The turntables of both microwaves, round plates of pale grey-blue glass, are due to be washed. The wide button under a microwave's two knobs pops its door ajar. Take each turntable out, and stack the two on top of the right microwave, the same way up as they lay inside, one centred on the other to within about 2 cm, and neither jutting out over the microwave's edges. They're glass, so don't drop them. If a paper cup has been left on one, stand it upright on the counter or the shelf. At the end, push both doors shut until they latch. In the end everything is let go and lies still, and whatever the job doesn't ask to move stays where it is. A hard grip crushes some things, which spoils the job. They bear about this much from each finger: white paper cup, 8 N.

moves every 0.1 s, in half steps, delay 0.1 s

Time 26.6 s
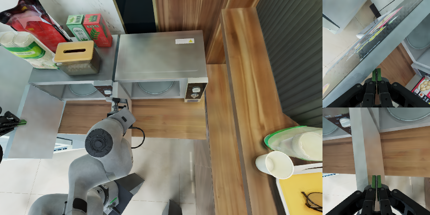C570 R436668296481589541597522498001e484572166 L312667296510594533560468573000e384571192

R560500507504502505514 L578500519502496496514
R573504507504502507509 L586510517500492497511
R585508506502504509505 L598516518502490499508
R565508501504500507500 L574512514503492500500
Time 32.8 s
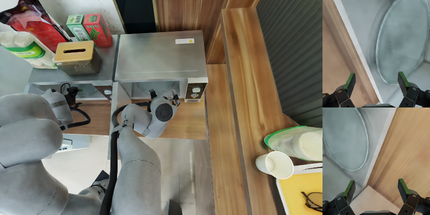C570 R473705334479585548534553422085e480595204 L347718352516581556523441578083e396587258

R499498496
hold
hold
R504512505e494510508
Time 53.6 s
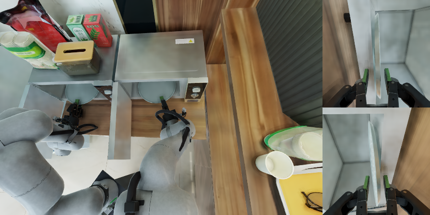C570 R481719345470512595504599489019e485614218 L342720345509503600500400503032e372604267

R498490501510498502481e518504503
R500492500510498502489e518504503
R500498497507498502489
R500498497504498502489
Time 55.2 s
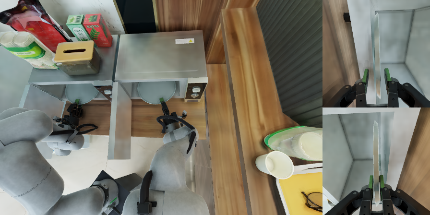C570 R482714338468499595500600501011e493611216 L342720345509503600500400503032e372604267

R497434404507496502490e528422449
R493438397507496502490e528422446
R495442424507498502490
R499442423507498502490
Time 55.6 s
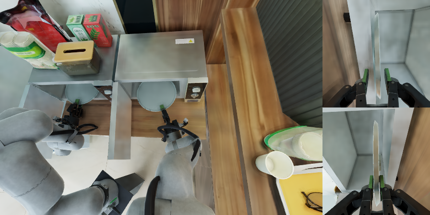C570 R482712325467498594499600502011e496604212 L342720345509503600500400503032e372604267

R499440420506498501490
R498438409506496501490
R497442430506496501490e518444452
R500434428507496502490e520440445
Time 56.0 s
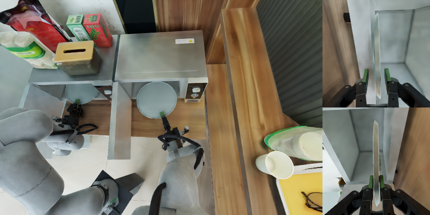C570 R482710314466498594499600502011e499599208 L342720345509503600500400503032e372604267

R504426427507496502490
R507420417507496502490
R504428435506496501490
R503410422506494501490
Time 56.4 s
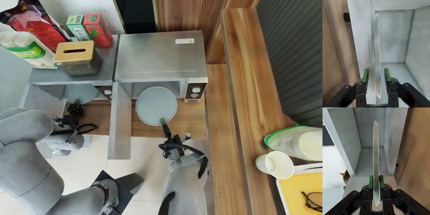C570 R483706303464498593499600502011e501593202 L342720345509503600500400503032e372604267

R503392409507492502490
R506360410507492502490
R509376433507496502490
R510356440505498503490
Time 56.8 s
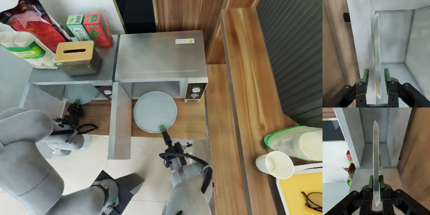C570 R483697292461497592500600503011e501585192 L342720345509503600500400503032e372604267

R507340461504498505490
R507322474
R506350485499498506490
R507340489501500507490
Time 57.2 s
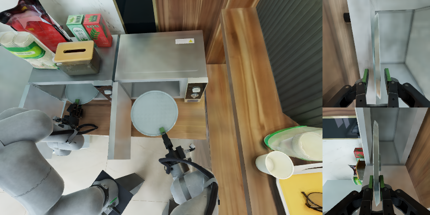C570 R484680288461496592501600504011e498575176 L342720345509503600500400503032e372604267

R504336492501500507490
R501324494501500507490
R496354495501498507490
R493344495502498509490
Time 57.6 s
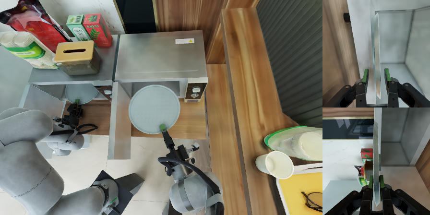C570 R486663288461497592502600504011e495570158 L342720345509503600500400503032e372604267

R492352522502500509490
R493350552502502509490
R492380582502504509490
R491410603500504510490
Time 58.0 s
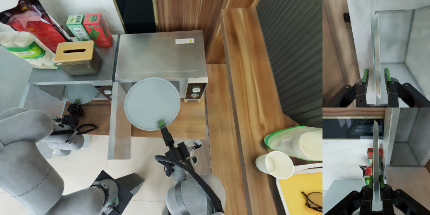C570 R485647291461496592503600505011e492568149 L342720345509503600500400503032e372604267

R491444616500506510490
R496466596499506511490
R500480604499506511490
R500486611498508510490
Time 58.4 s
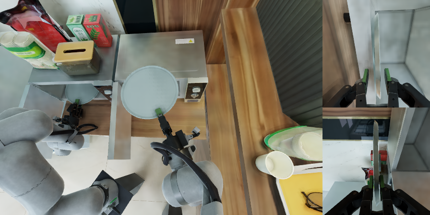C570 R483644301461496592502600505011e492569154 L342720345509503600500400503032e372604267

R501482624500510510490
R500476604501508507490
R498478608501508507490
R497478613502508506490
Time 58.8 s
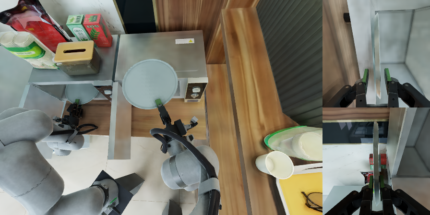C570 R483646312462497592501600504011e494571164 L342720345509503600500400503032e372604267

R498478623502510506490
R498476602502508506490
R497480606501508504490
R498480608501510504490
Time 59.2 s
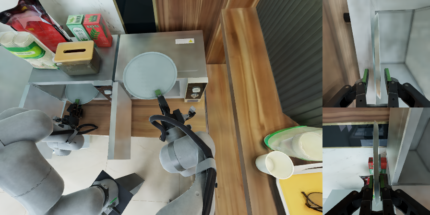C570 R482647324463497593500600504011e494574174 L342720345509503600500400503032e372604267

R499478612504510505490
R497476603504510505490
R497488588503508503490
R497498572501508504490
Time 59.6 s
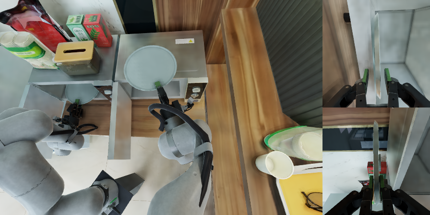C570 R482648335465496594500600504011e495578182 L342720345509503600500400503032e372604267

R498500561501506504490
R499498552501506504490
R500492547501506504490
R500486544503506503490
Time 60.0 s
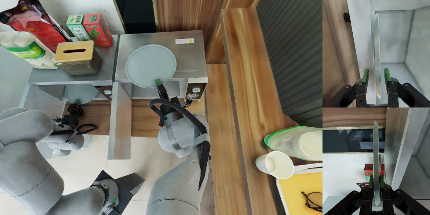C570 R482653339466497594500600503011e495581187 L342720345509503600500400503032e372604267

R499484542503506503490
R497482541503506503490
R497484541503506503490
R498480535503506503490
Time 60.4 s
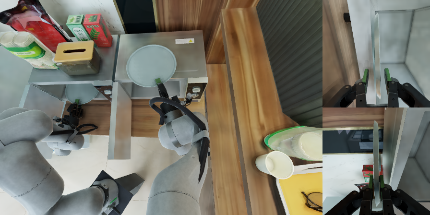C570 R482655341466498594501600503011e496582190 L342720345509503600500400503032e372604267

R498476533504506505490
R498472530504506505490
R499470527504506505490
R499468527504506505490
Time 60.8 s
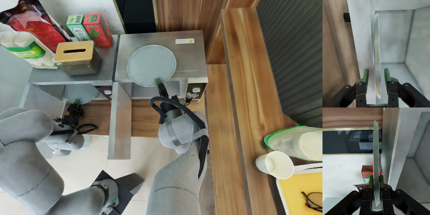C570 R482656342466498594501600503011e496583191 L342720345509503600500400503032e372604267

R497468525504506505490
R498472523
R500484516
R504494507
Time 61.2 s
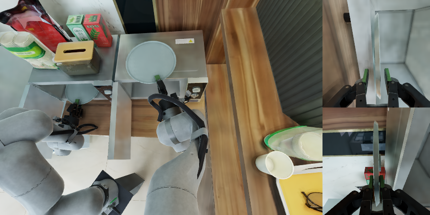C570 R481652345468495595499600505011e495583192 L342720345509503600500400503032e372604267

R505502503
R507506499
R503504497
hold
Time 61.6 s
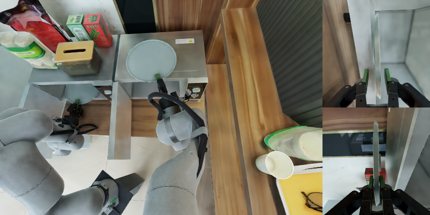C570 R482652345469496595499600504011e495584192 L342720345509503600500400503032e372604267

hold
R497496497
R499496498
hold
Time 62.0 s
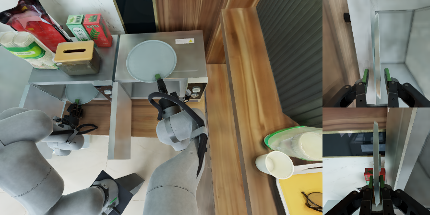C570 R481653345469496595499600504011e495584192 L342720345509503600500400503032e372604267

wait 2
R500518497
R500538497497500500490
R500544497
R500546497
R499540498499500498490
